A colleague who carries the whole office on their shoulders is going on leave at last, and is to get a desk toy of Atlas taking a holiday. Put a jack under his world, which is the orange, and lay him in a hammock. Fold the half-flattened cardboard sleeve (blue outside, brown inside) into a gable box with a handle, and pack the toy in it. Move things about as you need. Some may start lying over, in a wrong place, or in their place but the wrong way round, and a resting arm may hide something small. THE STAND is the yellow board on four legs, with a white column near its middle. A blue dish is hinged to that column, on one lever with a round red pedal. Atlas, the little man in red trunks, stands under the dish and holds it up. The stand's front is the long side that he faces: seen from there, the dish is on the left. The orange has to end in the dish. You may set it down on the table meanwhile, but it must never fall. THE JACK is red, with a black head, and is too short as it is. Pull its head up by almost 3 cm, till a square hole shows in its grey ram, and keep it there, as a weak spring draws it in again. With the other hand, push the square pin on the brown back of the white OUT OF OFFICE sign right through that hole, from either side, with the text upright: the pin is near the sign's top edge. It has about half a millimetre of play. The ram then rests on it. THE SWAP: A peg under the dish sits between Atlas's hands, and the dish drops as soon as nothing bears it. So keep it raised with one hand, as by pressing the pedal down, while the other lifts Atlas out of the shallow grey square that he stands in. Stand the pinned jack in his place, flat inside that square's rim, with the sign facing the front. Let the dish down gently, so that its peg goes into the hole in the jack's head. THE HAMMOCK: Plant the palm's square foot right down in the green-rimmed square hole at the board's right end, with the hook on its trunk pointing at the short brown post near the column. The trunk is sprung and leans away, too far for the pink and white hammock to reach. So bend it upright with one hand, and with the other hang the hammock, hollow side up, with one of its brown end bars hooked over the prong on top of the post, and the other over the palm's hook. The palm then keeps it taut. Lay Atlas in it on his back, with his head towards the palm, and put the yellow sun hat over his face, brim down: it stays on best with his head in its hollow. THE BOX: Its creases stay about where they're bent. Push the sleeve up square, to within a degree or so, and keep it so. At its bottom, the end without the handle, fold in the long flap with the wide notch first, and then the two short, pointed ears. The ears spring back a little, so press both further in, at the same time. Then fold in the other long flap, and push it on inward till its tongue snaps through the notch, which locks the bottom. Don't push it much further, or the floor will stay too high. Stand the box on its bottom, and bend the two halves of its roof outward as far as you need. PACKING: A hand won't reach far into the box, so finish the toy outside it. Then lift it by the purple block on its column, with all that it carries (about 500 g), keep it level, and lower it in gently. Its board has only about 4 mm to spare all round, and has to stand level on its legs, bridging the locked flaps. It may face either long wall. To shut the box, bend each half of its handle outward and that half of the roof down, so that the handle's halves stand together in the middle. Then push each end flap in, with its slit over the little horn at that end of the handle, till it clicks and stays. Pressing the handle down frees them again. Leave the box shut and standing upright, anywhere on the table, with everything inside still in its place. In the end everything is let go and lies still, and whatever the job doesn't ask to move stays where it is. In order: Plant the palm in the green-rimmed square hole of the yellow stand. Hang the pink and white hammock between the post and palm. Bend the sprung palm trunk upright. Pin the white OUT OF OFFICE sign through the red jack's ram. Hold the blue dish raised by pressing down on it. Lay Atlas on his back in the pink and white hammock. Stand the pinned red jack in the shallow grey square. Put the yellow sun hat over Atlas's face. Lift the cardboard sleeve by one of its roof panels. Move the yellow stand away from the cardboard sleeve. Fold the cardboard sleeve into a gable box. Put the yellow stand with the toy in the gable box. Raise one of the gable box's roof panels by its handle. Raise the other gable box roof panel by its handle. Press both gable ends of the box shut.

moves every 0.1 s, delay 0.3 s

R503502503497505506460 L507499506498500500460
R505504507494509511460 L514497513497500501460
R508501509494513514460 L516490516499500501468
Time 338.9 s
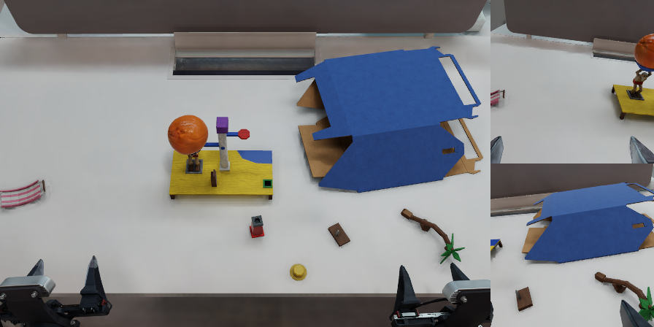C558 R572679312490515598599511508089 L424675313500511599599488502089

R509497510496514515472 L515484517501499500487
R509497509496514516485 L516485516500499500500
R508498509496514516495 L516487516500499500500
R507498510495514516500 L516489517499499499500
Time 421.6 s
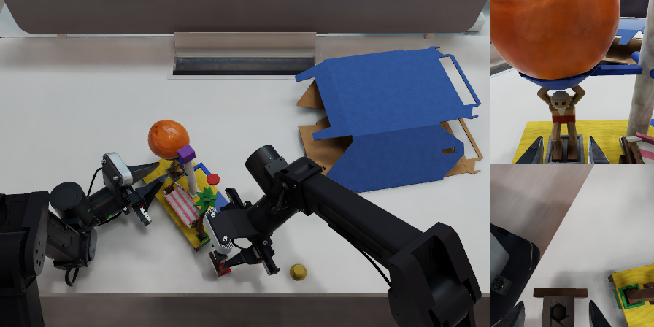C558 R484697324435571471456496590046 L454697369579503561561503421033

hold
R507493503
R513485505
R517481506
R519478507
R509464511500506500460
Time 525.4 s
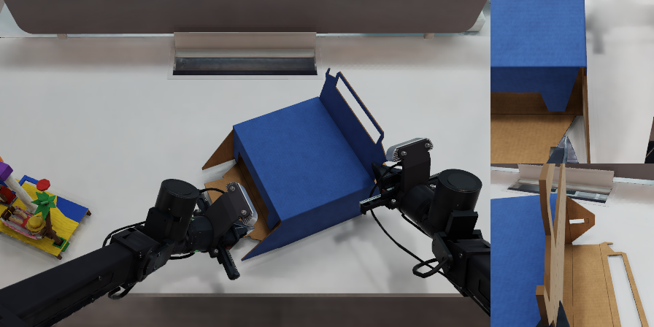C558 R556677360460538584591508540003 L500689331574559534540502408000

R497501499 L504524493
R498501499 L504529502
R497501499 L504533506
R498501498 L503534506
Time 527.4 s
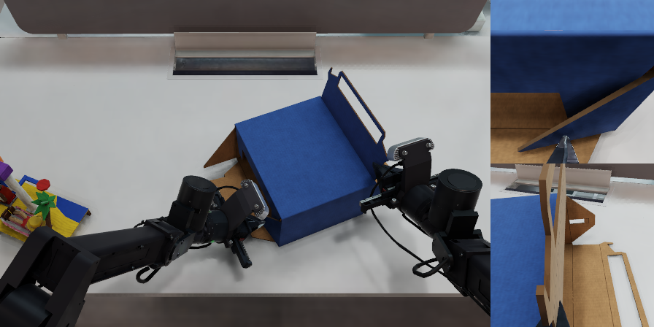C558 R557677360462538584592508538003 L506704344575558532538501408000

R495501497499497500498 L487497506
R495501497499497500498 L473493511
R495501498499497500498 L472492511
R496501498 L479489515
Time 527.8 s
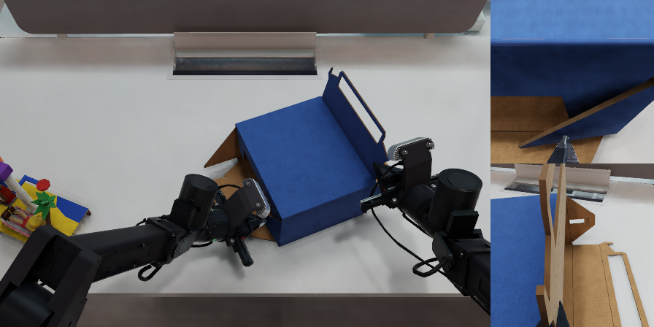C558 R557677360462538584592508538003 L506704344575559532539501408000

R496501498 L483486519
R496501498 L482485523500501500500
R496501498 L480489524
R496501498 L482491523
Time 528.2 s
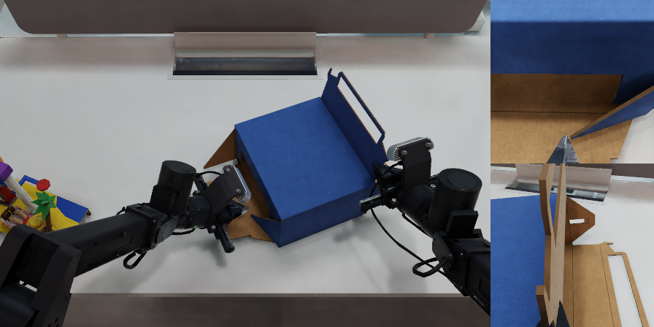C558 R556677360462539584592508538003 L497700350574558534540502408000

R497501499 L483490523
R498501499 L483490524
R498501499 L483490523498502501500
L483491523
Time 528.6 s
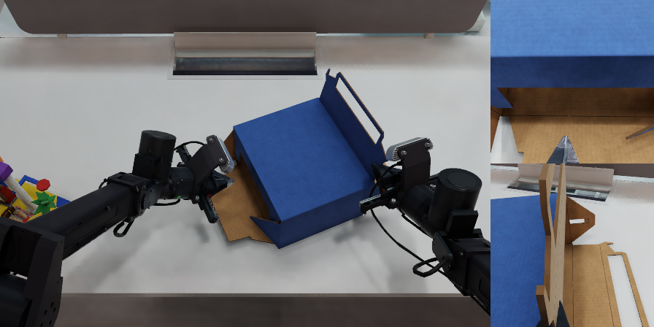C558 R556677359460539583591508540003 L490693362574557535541503409000

L483494524
L483498526
L485501521497501500500
L488510518
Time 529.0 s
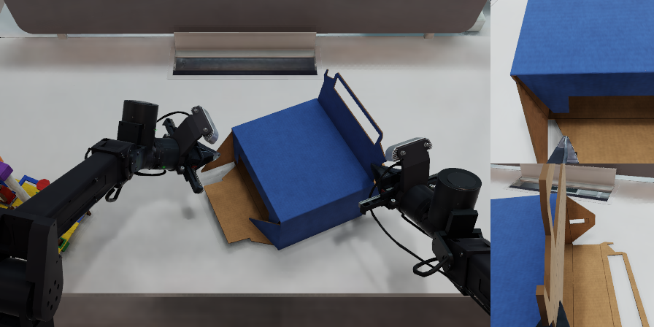C558 R555677359460539583591508540003 L483687374574558535540504409000

L491517519
L498528511
L502534503
L505535500
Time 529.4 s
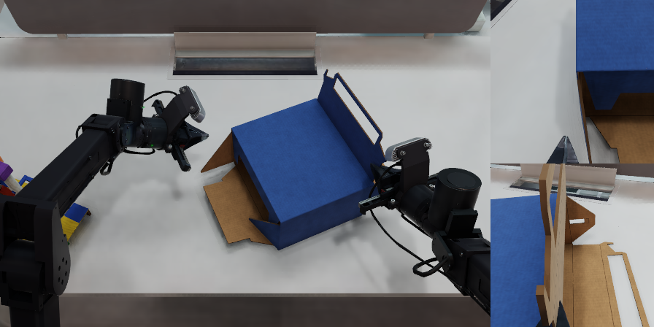C558 R555677359460539583591508540003 L477689385574558535540504409000

L507536500
L505523500
L502509499
L505501489
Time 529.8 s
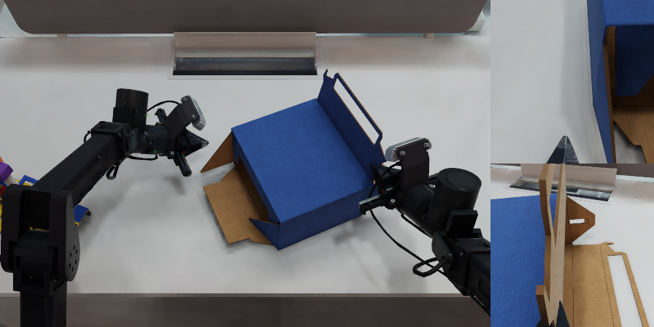C558 R555677359460539583591508540003 L477702386574559534540502408000

L509501478
L514499475
L517495479
R501504499 L520496484
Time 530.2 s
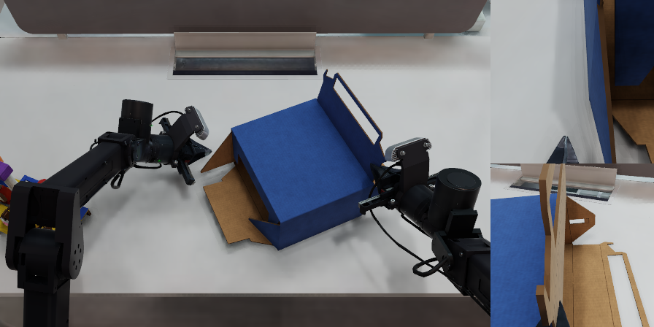C558 R555677359460539583591508541003 L479706382574559532539501408000

R501506498 L523497486
R501506498 L527498490
R501506499 L528498494
R502506497 L518499496
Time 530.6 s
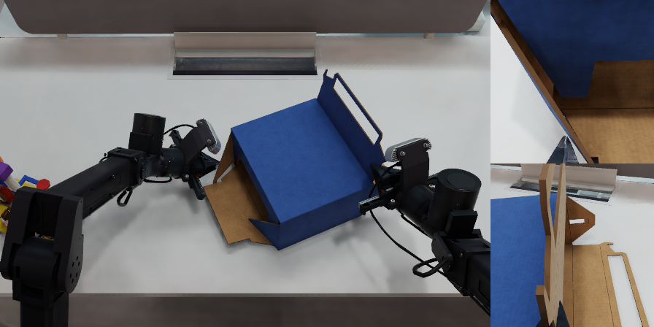C558 R555677359459538583591508541003 L485705377574559533539502408000

R503506495 L510499497
R503506496 L504500498
R502506497 L503500498
R501506497 L496501485500501498540
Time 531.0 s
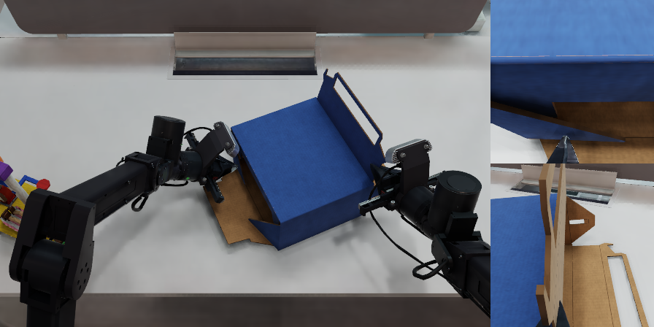C558 R555677359459537584591508541003 L492704375573559534540503408000

R501507497 L490502473500501498540
R501506497 L491499474500501497540
R501504498 L499496480503501494540
R501503499 L504499482504501493540
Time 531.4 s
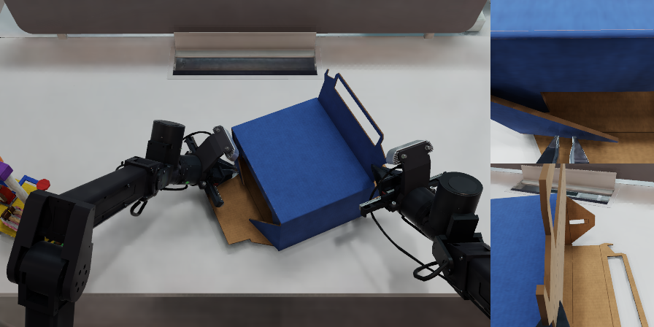C558 R555677359459537584591508541003 L491705371573559533540502408021

R501502499 L506501483503501493528
R501502499 L506498490502500495512
R502502499 L505496492502500495500
R502502500 L504498491501500495500
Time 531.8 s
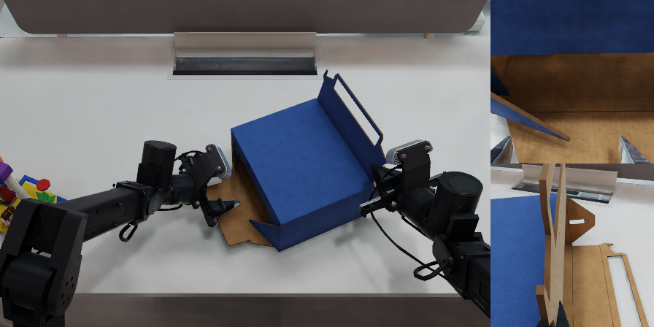C558 R555677358459537583591508541003 L490706363577554535540502408080

R502502500 L504499490501501495500
R502502500 L505499491501501496500
R502502500 L505498492501501496500
R502502500 L504499491501501496500
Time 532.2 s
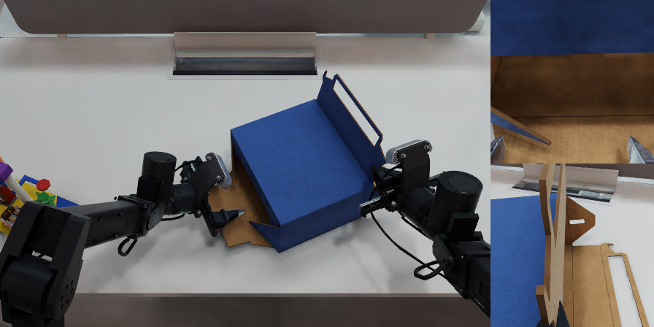C558 R555677358459538583591508541003 L492706360579549536540503408087

R502502500 L504499491501500496500
R502502500 L503499494
R502501500 L502498497
R502501500 L500498499
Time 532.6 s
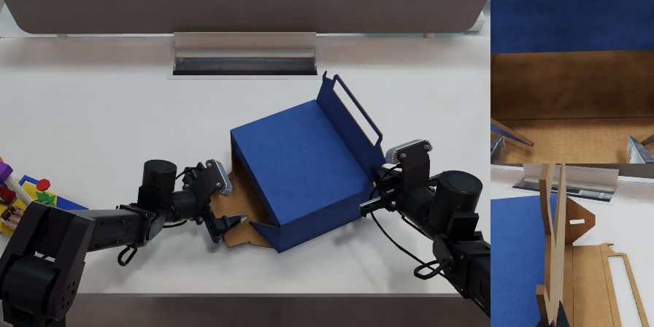C558 R555677358459538583591508541003 L493707358581545537540503408087

R502501500 L500498498
R502501500 L500498498
R502501500
hold
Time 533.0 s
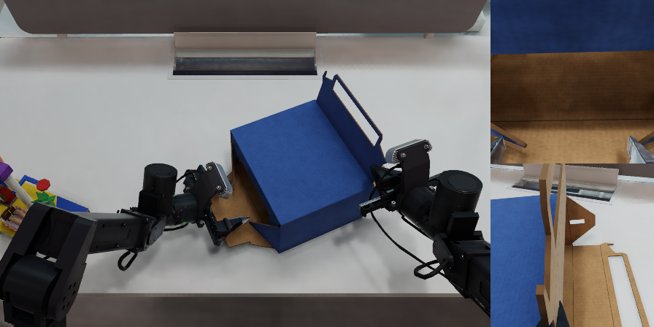C558 R555677358459538583591508541003 L494707357582544537540502408087

hold
hold
hold
hold
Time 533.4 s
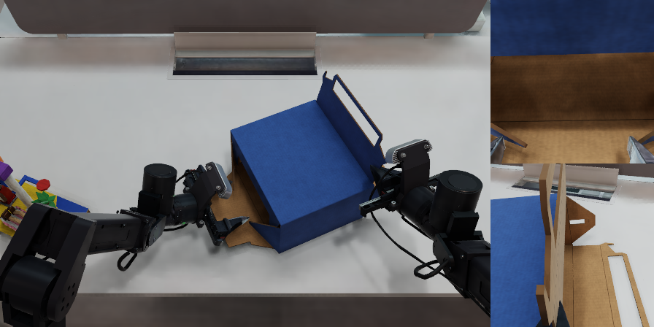C558 R555677358459538583591508541003 L494706357582544537540502408087

L507503497
L514506494499499499500
L519505499
L520505503
L522506504
L522506504
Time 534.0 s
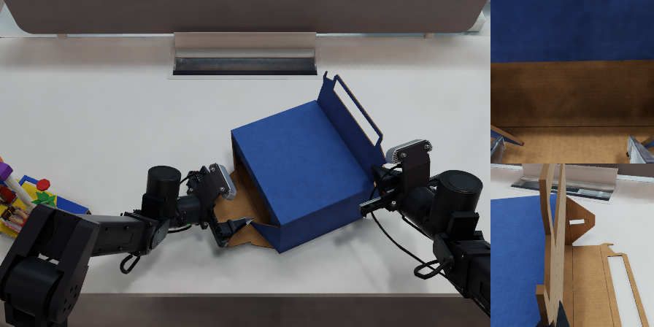C558 R556677358460539583591508541003 L497706357582542539542503409087

L521507503497501500500
R498500499 L521508503497501501500
R498500499 L514508500497501501500
R497500499 L507508497
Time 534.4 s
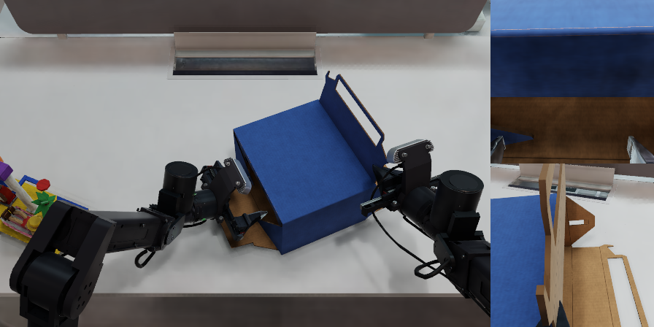C558 R556677359460539583591508540003 L504705360582541539542503409087

R496500499 L503508496
R496500499 L503508496
R496499499 L491506491
R497500499 L479505486
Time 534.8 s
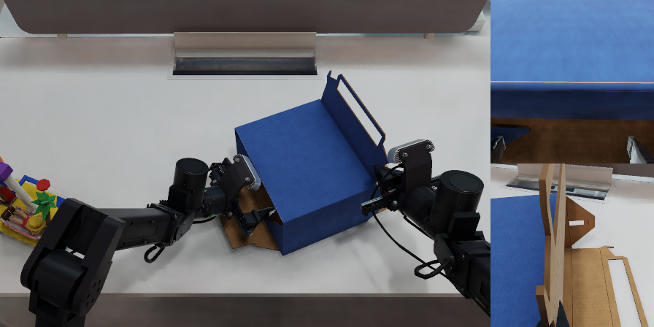C558 R557677359461539583592507539003 L507705361582541539542502409087

R497500499 L471502483
R498499500 L470498485
R498499500 L472493483501501501460
R498499500 L474490479501501501460
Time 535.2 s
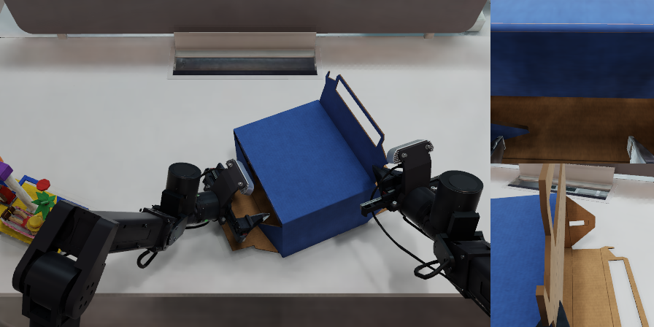C558 R556677358460539583591508540003 L501707356582543537541499409087

R498499500 L484492473501498501460
R498499500 L492497468499495502460
L502501469499491503460
R498499500 L508501471499488503475
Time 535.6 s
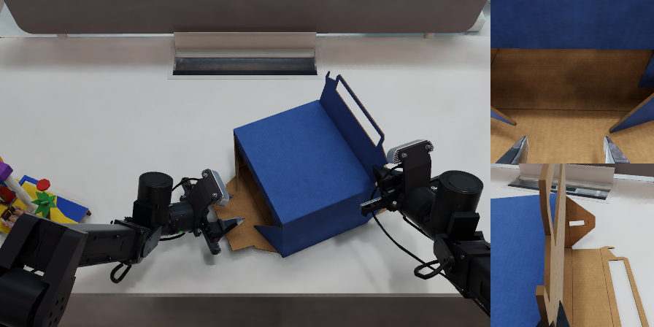C558 R556677358460539583591508540003 L492703349582543537541500409048

L513504474499487503494
L516506476498485502500
L509505488499489502500
L512507492499489501500
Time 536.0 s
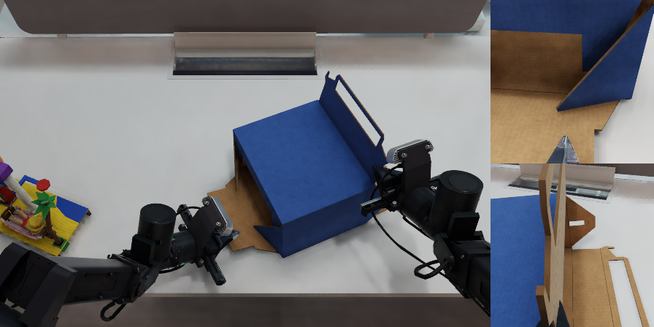C558 R556677358460539583591508540003 L494703335577546543549500413000

L519510491499488502500
L519511489499490501500
L518512494499489502500
L523512496499488502500
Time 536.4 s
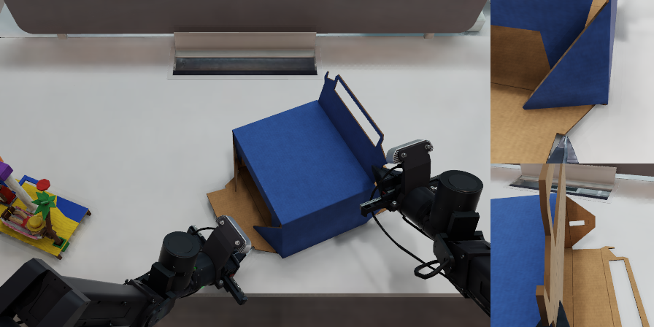C558 R556677358460539583591508540003 L501705328571549552559500419000

L517510497499492501500
L511509506500494501500
L511508515501495501500
L515507515501497501500
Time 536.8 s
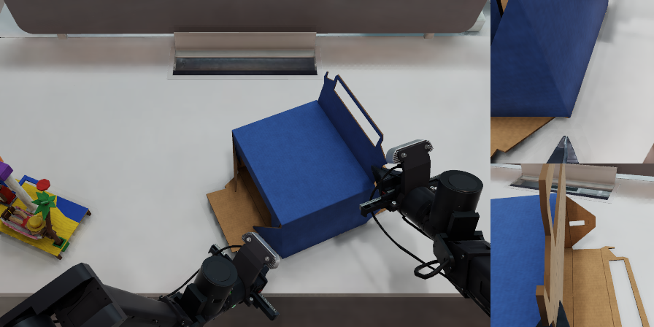C558 R556677358460539583591508541003 L511709324565550557566500425000

L513508512
L510509510
L503508506499498502500
L499506503
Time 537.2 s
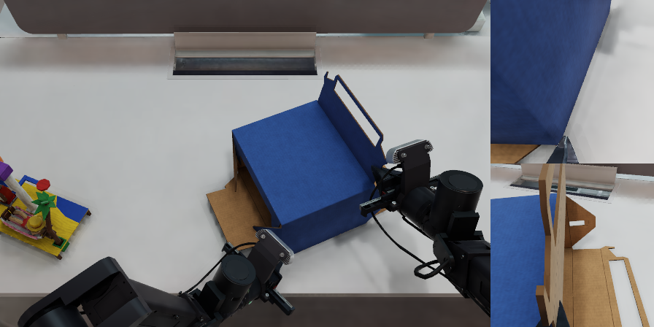C558 R556677358460539583591508541003 L518710328564549559568500427000

L498505502
L497504505
L495505508
L495505508
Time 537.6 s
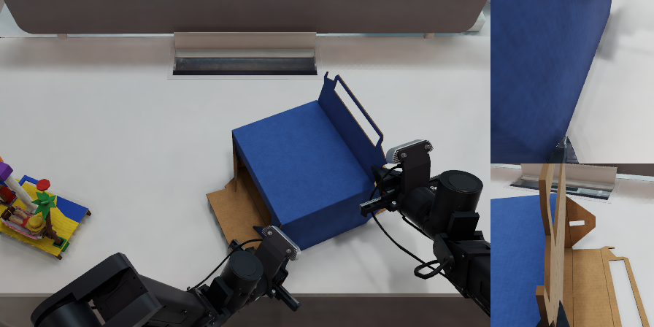C558 R556677358460539583591508541003 L519711329564550559568499427000

L495505508
L495505509
L495505509501498502500
L493505511501497503500
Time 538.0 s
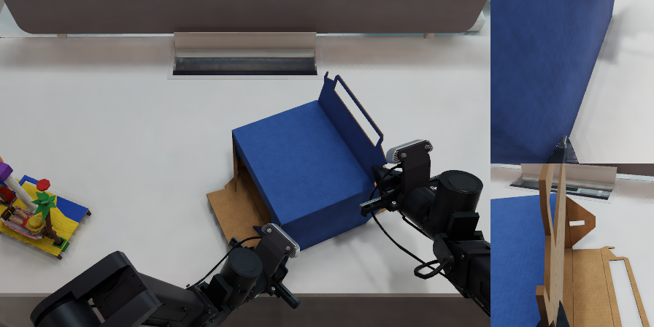C558 R556677358460539583591508541003 L519711330564550558568498427000

L492505514501496503500
L491505513502496503500
L491504512502495503500
L491504511502495503500
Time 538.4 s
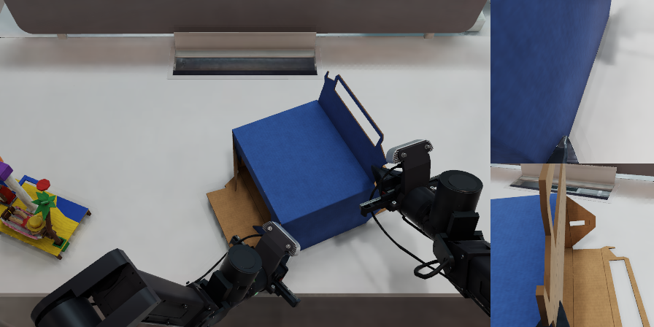C558 R556677358460539583591509540003 L520711331566550556566497425000

L491504511502495503500
L491504511502495503500
L491504511501495503500
L491504511501495503500
L491504511502494503500
L490504511502494502500
L490504511502494502500
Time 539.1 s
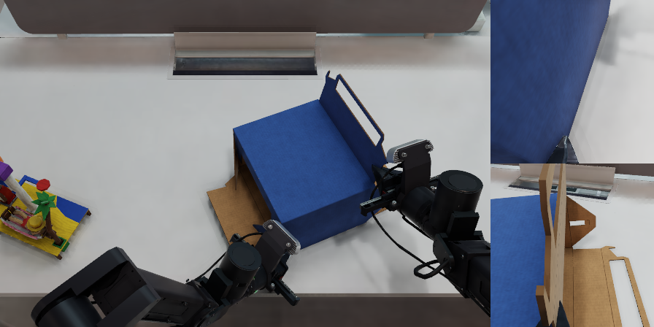C558 R556677359460539583591509540003 L520711331566550556565498424000

L491504511502494502500
L491504511502494503500
L490504511502494503500
L490504511502494503500
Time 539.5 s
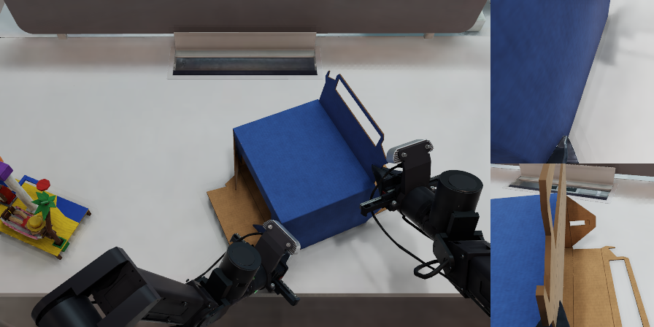C558 R556677359460539583591508540003 L520711331566550556565498424000

L490504512504494501500
L489504514506495499500
R500501498 L489504515507495497500
R501501496 L488504516507494497500
R501501495 L488504515505494499500
R501501495 L488503514504493501500
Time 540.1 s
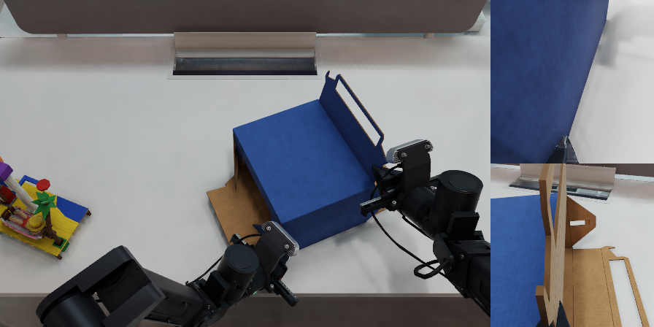C558 R556677359460539583591508540003 L520711331569545557564498423000

R502501495 L489503513502493502500
R502502494 L489504512502493502500
R502502496 L489504512502493503500
R501502498 L489503512502493503500
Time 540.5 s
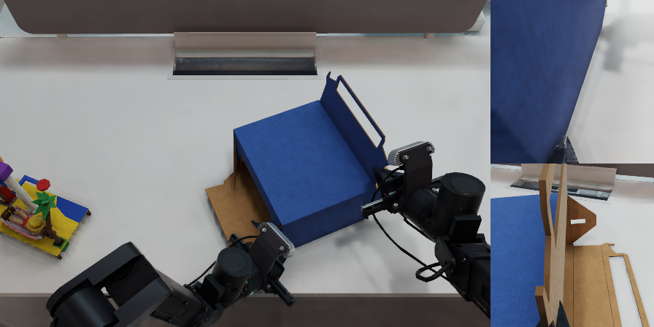C558 R556677357459538583591508541003 L519711332570541558564498423000

R501502499 L489504512502493503500
R501502499 L489504512502493503500
L489504512502493503500
R501502499 L489504512502493503500
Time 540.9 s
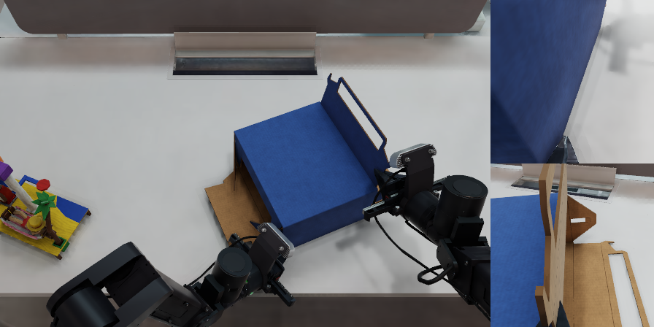C558 R557677356459538583591508541003 L519711332570541558564498423000

L489504512502493502500
L490503511501494502500
L493501508501496501500
L495501506501497501500
L495501506501497501500
L496501505501497501500
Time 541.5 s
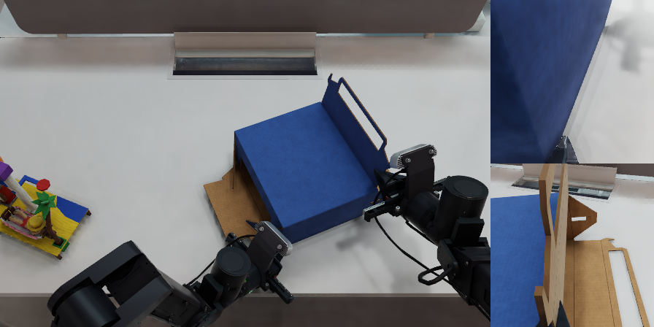C558 R557677356459538583591508541003 L518712334568541560566500425000

L496501505501497501500
L495501506501497501500
L496501505501497501500
L496501505501497501500
L496501506501497501500
L496501505501497501500
L496501505501497501500
L497499500501497501500
L498497494501497501500
L492495489500499501500
L488491484500504499500
L479491483500508499500
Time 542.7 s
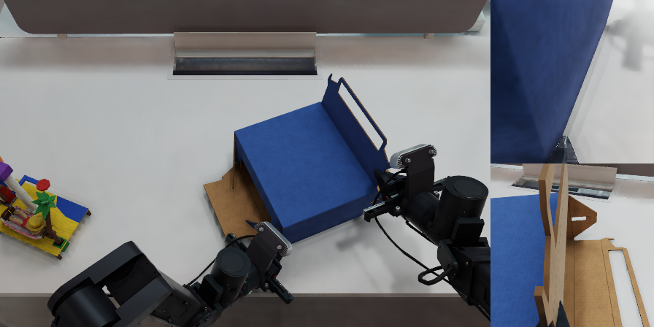C558 R557677356459538583591508541003 L517712333567542562568501426000

L474491482500512499500
L482492485501511499500
L482493487501512499500
L476495488501513499500
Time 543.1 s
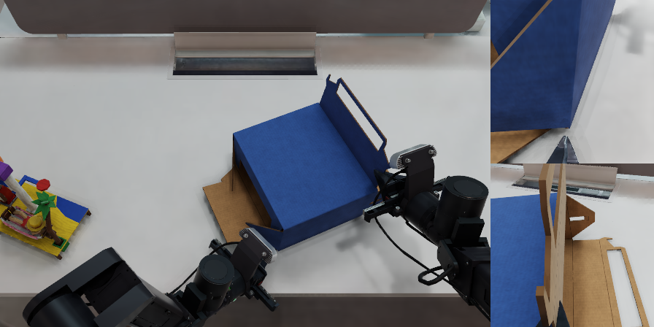C558 R556677356459538583591508541003 L508710329566543561567502426000

L479496490500511498500
L480498492501512498500
L476499494501513498500
L479499495501511499500
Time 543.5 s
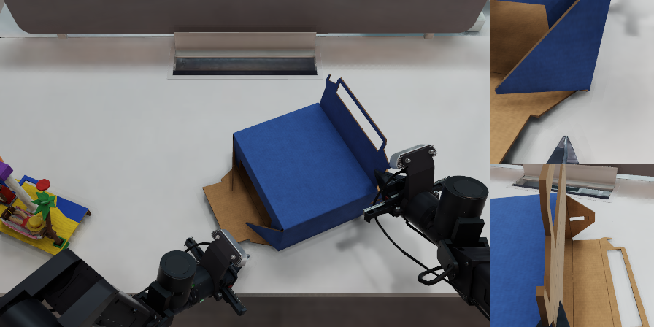C558 R556677356459538583591508541003 L495709327572543555560502420000

L483501498501512499500
L484503500500513498500
L488504500499511498500
L497505500499510498500
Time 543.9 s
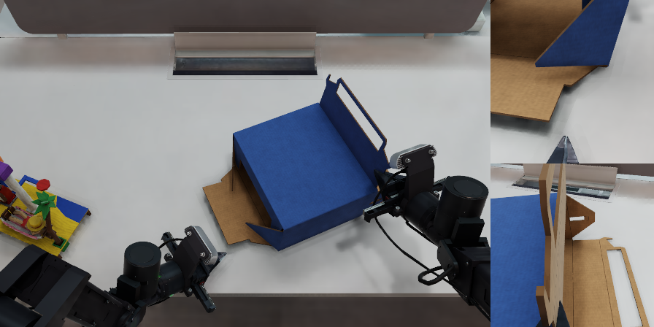C558 R556677356459538583591508541003 L486708328576541550554503416000

L502505503499510498500
L502505504499508499500
L504503498498507499500
L505503497498507498500
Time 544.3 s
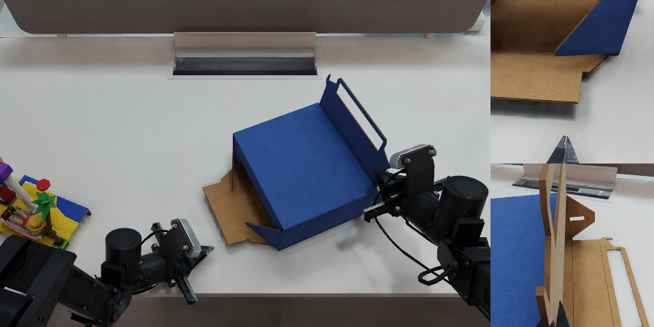C558 R556677356459538583591508541003 L481709332580540545548503412000

L505503498498507498500
L504503499498506498500
L504503498499506498500
L504503498499506498500
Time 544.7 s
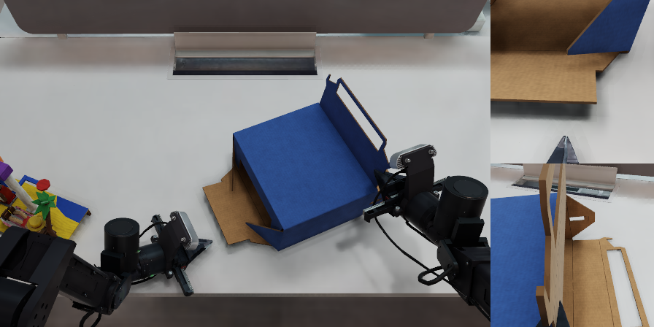C558 R556677356459538583591508541003 L480711336581540543545503411000

L505502498498506498500
L505501496498506498500
L505501493498506498500
L506501491498505498500
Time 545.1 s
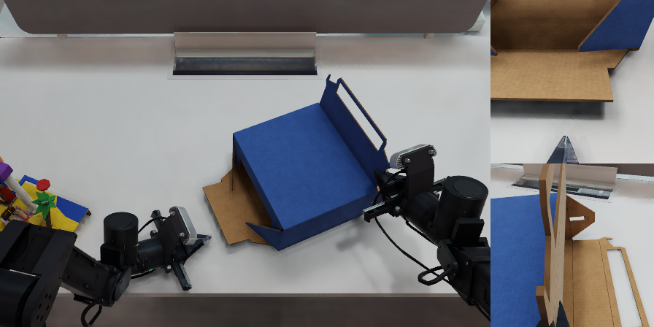C558 R556677356459538583591508541003 L479712339582540542544504410000

L506500491498505498500
L506500492498505498500
L506500492498505498500
L506500491499505498500
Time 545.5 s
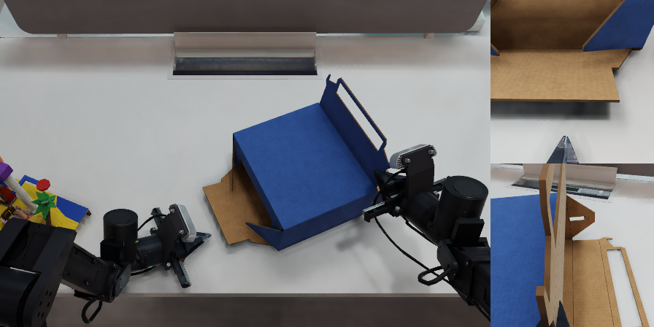C558 R556677356459538583591508541003 L479712339582540541543503410000

L506500491499505498500
L506500491499505498500
L506499492499505498500
L506499492498505498500
L506499492498505498500
L506499492498505498500
L506499492499504498500
